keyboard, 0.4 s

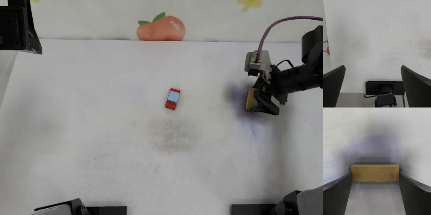R 269 589 260, -58 80 14, 28 4 96, 72. L -232 287 213, -1 86 50, 100 1 1, 87. Camera 614, 1 93 36, 100 -1 0

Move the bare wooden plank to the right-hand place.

R> s1 x41
